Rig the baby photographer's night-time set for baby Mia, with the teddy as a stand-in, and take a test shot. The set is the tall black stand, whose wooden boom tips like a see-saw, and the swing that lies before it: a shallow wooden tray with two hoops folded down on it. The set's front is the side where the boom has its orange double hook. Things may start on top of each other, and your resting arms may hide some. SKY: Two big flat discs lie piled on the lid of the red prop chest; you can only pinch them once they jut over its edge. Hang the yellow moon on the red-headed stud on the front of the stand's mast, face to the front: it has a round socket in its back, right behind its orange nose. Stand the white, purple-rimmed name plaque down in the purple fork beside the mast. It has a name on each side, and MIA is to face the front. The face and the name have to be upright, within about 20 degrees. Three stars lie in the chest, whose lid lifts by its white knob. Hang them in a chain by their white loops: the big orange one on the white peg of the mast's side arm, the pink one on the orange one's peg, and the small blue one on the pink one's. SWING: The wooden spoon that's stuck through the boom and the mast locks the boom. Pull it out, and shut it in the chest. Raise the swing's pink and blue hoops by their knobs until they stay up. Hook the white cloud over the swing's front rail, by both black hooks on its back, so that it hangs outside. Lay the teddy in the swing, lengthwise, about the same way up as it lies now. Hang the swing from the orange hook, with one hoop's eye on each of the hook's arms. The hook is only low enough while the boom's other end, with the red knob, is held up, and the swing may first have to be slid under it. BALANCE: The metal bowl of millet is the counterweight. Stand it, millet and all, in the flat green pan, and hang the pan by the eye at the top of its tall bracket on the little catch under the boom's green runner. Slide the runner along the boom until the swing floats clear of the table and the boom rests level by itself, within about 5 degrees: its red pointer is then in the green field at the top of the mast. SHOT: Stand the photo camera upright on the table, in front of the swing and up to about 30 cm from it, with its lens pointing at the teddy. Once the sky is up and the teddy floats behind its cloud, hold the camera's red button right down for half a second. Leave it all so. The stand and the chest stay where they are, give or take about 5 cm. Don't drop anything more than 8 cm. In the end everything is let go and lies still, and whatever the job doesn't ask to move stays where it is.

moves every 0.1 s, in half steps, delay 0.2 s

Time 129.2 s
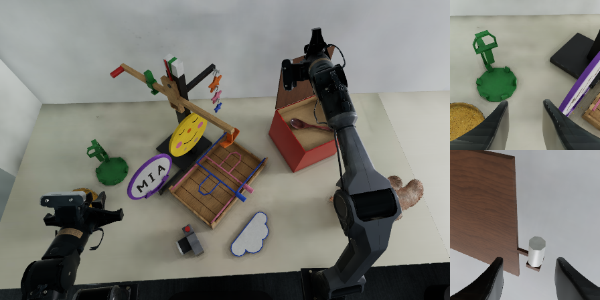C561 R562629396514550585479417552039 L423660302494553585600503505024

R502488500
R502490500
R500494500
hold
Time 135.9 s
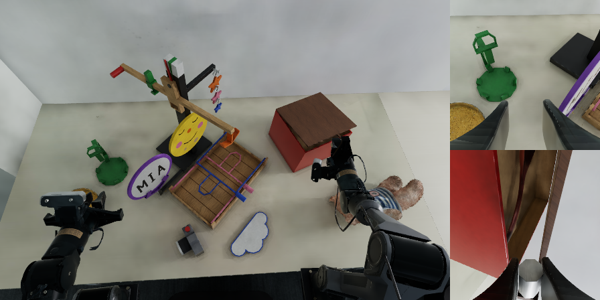C561 R589679353510537592484409538016 L423660302494553585600503505024

R504524500
R504520500
R502520500
R502522500
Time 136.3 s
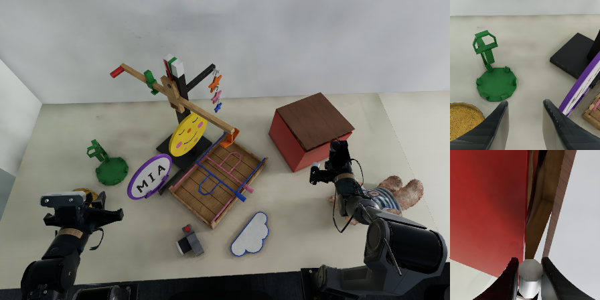C561 R589683352510536593485408537016 L423660302494553585600503505024

R502524502500502500490
R502524502
R502518502
R502510502
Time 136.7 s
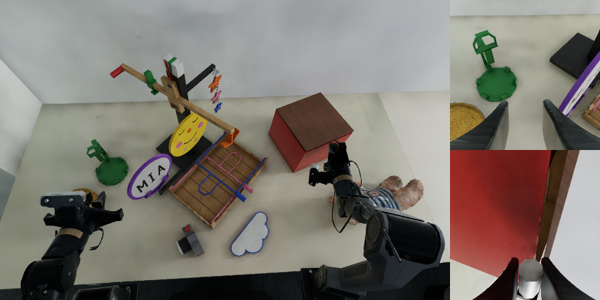C561 R589686352510536593485408537016 L423660302494553585600503505024

R502504502
R502504502
R502504502
R502504502
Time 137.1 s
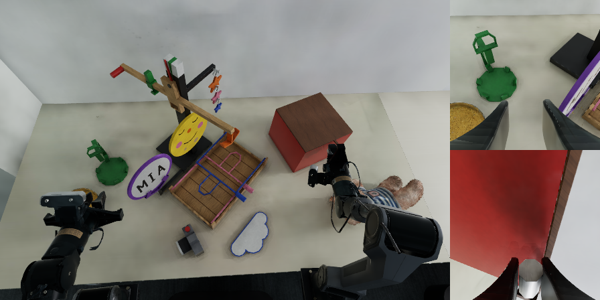C561 R589687352510536593485408537016 L423660302494553585600503505024

hold
hold
hold
hold
R502502500500500500521
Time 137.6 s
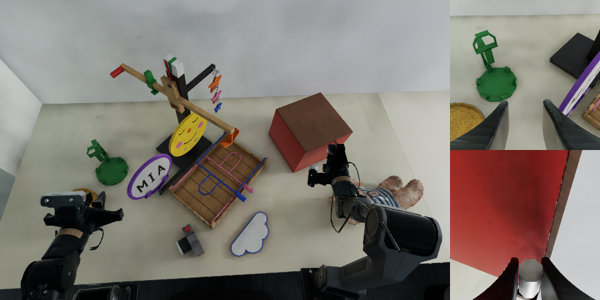C561 R589687352510536593485408537016 L423660302494553585600503505024

R502502500500500500521
R502502500500500500515
R500496502
R498494502
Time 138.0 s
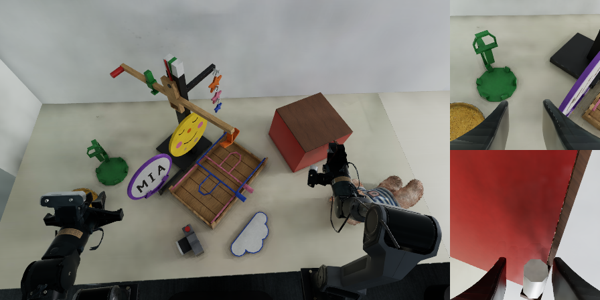C561 R590688352511536593485409538035 L423660302494553585600503505024

R498494502
R498496502
R496488474
R491480447
R479480430498500506505
R467486428495498512505
R454496437489498519500
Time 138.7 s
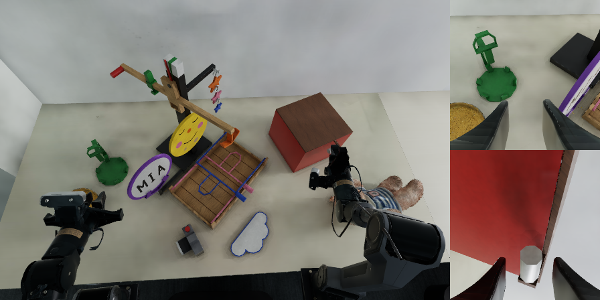C561 R590685348512535593485408536037 L423660302494553585600503506024

R443502446486498523500
R427512449478500535500
R420518445473502544500
R416528444464504554500
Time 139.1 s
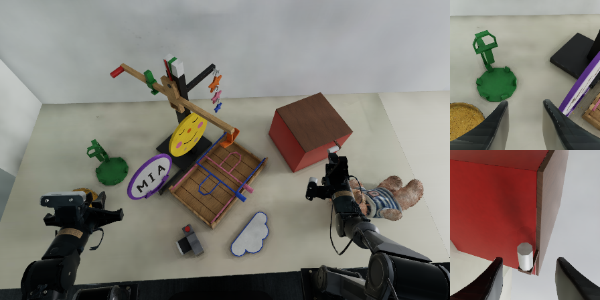C561 R583682338507539592494408539040 L423660302494553585600503506024

R413536446458504557500
R411538452452504557500
R408532460452502555500
R408528464450504553500
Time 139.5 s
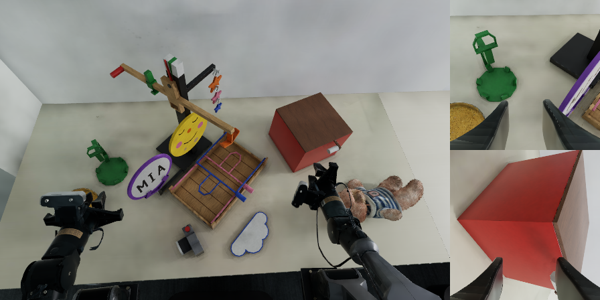C561 R569685330496556583519419555040 L423660302494553585600503506024

R408526464450504553500
R406526462447506551500
R404528462445506548500
R400532461441504544500
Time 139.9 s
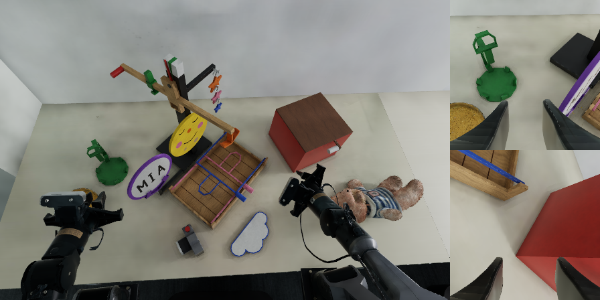C561 R556688326479571567541444572040 L423660302494553585600503506024

R398532461441506542500
R394538461439506540500
R392540463437508538500
R396542467440508534500
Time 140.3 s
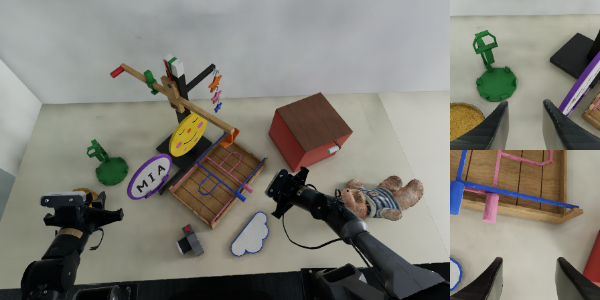C561 R541692322463581545555480581040 L423660302494553585600503506024

R402542469444506528500
R433528476463502518500
R463514482481500511500
R483504487492498505500
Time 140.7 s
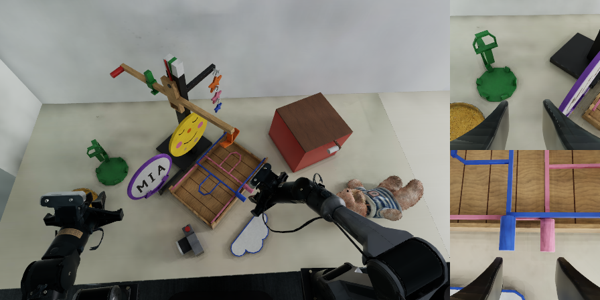C561 R526699320450584522560515578040 L423660302494553585600503506024

R489502487496496502500
R491502487496494500500
R491502487496494500500
R495502492
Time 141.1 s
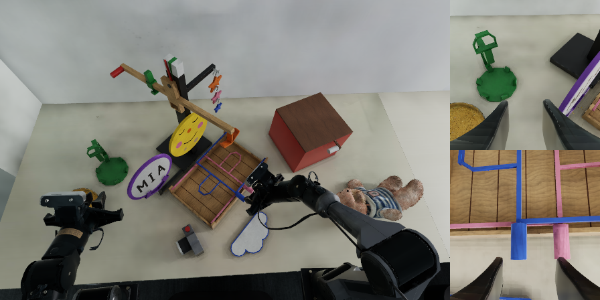C561 R524700319448583519561520576040 L423660302494553585600503506024

R496500494
R498500496
hold
hold
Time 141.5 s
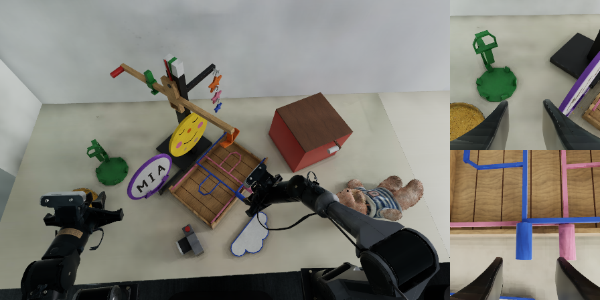C561 R523700318448584517560521577040 L423660302494553585600503506024

hold
hold
R490516503
R482530507
R479536509
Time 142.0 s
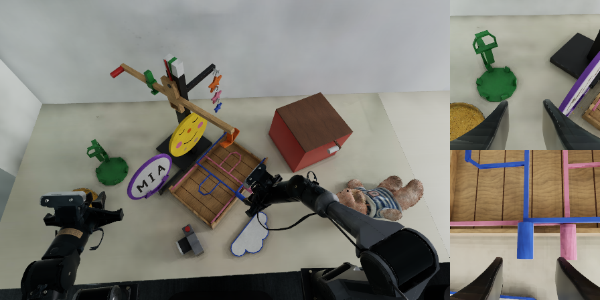C561 R523700318448584517559521578040 L423660302494553585600503506024

R487524511
R489518511504502502500
R489518509
R491518507
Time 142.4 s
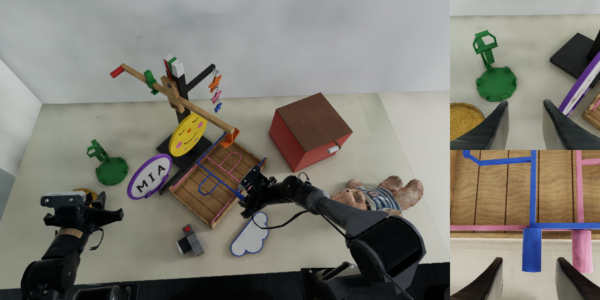C561 R520705318448584515558523578040 L423660302494553585600503506024

R493518508
R493516508
R494516506
R493516508
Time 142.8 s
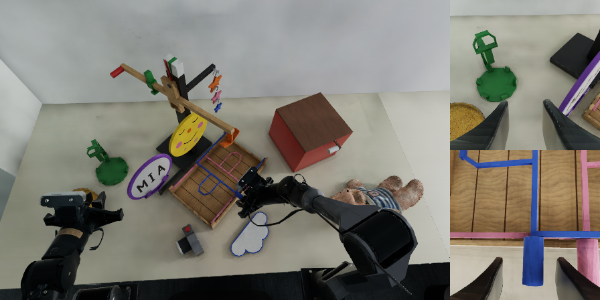C561 R518708319447583515558523578040 L423660302494553585600503506024

R497512508
R499506508
R502502506
R502500504
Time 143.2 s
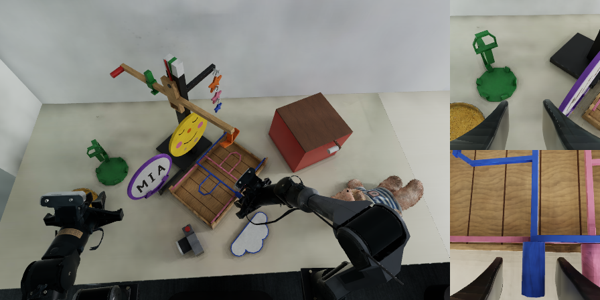C561 R517710319447584515559523578040 L423660302494553585600503506024

R502500504
R502500506
R502500504
hold
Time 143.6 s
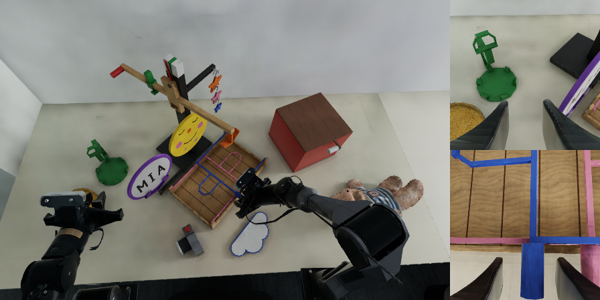C561 R517710320447583516559522578040 L423660302494553585600503506024

hold
hold
hold
R500500500500498500460
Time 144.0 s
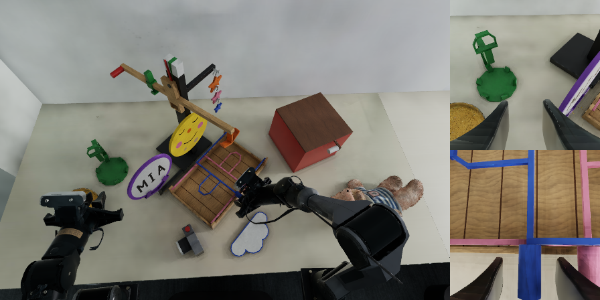C561 R517710320448583517559522578040 L423660302494553585600503506024

R500500500500498500460
R500500500500498500476
R500500500498500500484
R500500500498500500484
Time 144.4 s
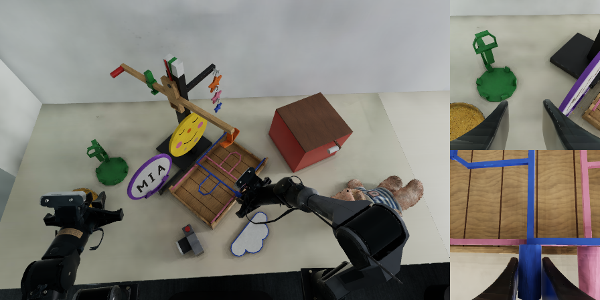C561 R517710320448583517559521578016 L423660302494553585600503506024

R500500498498500502484
R504468502504500498490
R508436505508500495490
R515404515511502491490
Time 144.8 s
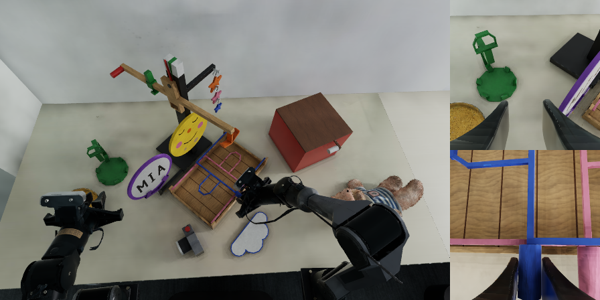C561 R517710320448584517559521578016 L423660302494553585600503506024

R522390526513502489490
R534388536513504489490
R541392541513502489490
R551400551515502489490
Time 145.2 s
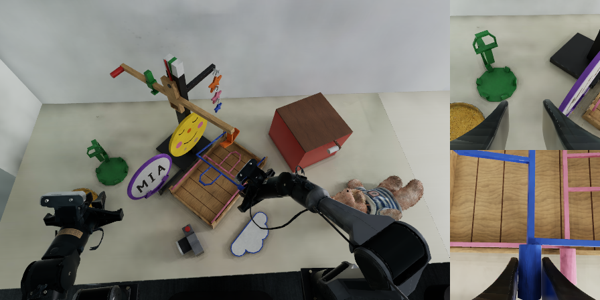C561 R518696323451585521559515579016 L423660302494553585600503506024

R558408558515502489490
R566418567513502489490
R571426571513504489490
R569444571513504489490
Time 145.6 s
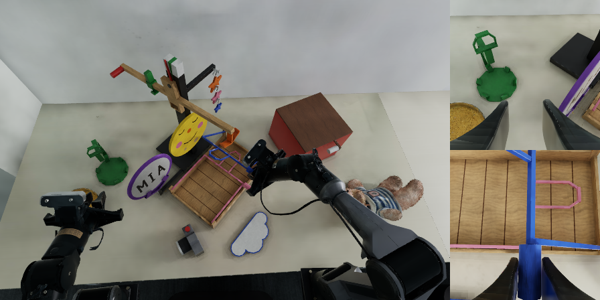C561 R525680331456586526559506580016 L423660302494553585600503506024

R566462567511502491490
R556474558509502493490
R552482556509502493490
R549490551507502492490
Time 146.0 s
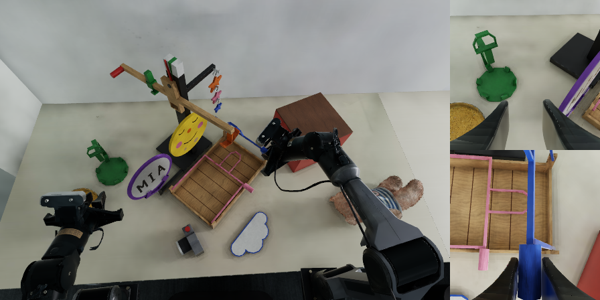C561 R535671343461586533560497580016 L423660302494553585600503506024

R543494545506502494490
R538498539506502494490
R532500530504502496490
R528502526
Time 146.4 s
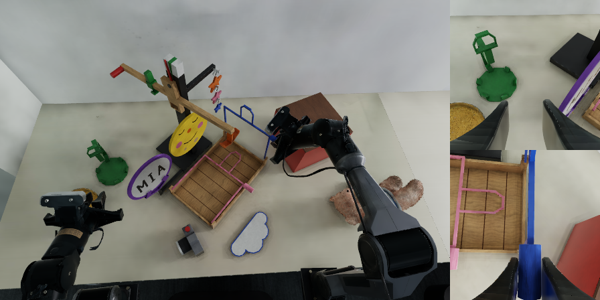C561 R542668351464586536560492580016 L423660302494553585600503506024

R521502517
R517504513502502498490
R515504511
R517504513
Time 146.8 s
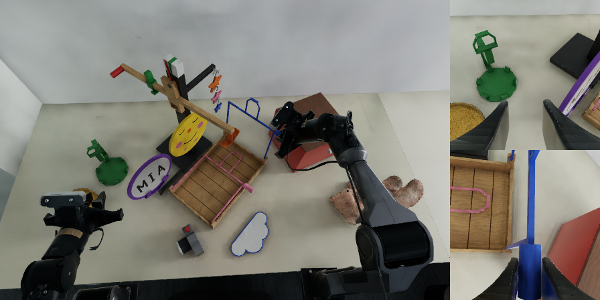C561 R545668355465586538560489580016 L423660302494553585600503506024

R519504515502502498490
R519504515
R517504513
R513504509
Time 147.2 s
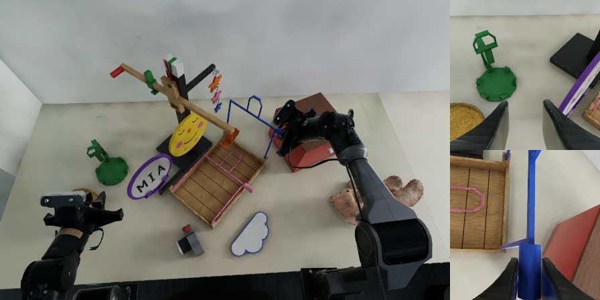C561 R547669356466586539560488579016 L423660302494553585600503506024

R510504505
R508504503
R508504503
R508502503
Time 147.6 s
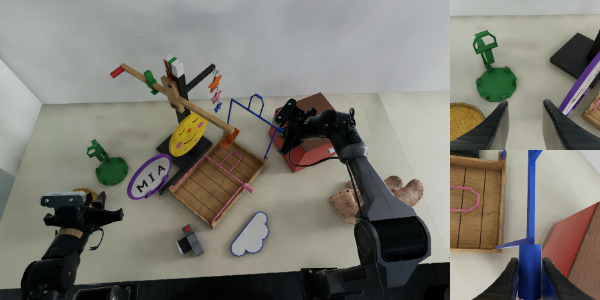C561 R548669358466586539560488579016 L423660302494553585600503506024

R506502500
hold
hold
hold
hold
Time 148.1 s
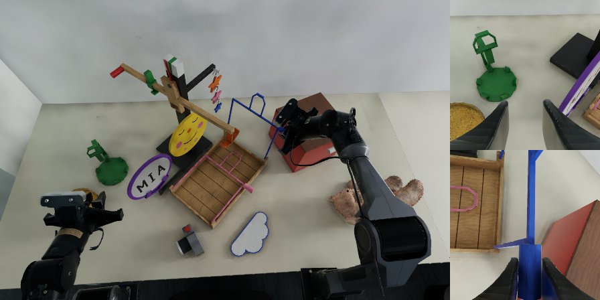C561 R548669358466586539560487579016 L423660302494553585600503506024

R500502500500500500520
R500502500500500500520
R500502500500500500515
hold
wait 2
